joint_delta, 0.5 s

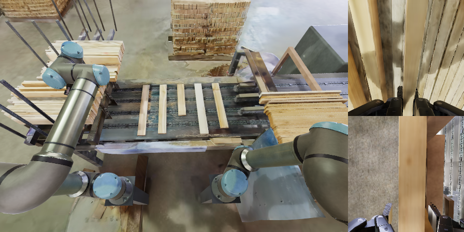R joints -34 -71 98 -27 -34 -269, 110 -785 306, 100 0 0, 0 0 -100, 54. L joints 83 -99 94 -82 -59 -97, 440 532 397, 0 52 -86, -100 0 0, 13. Camera -119 -33 1041, 53 1 -85, -2 -100 -2

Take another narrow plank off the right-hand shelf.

R501497501502501500446 L500500502498500500512
